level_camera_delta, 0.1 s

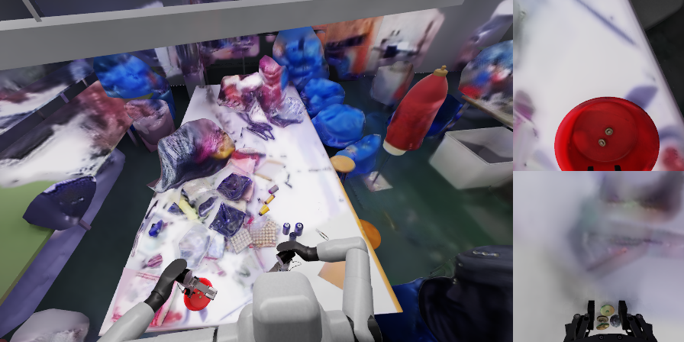R 118 1235 375, 1 100 0, -58 0 82, 29. L -355 1150 272, 0 100 0, -38 0 -93, 26. Camera 1247, -2 72 70, 100 3 0

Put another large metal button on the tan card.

R500502500500500500497 L500500500500500500501
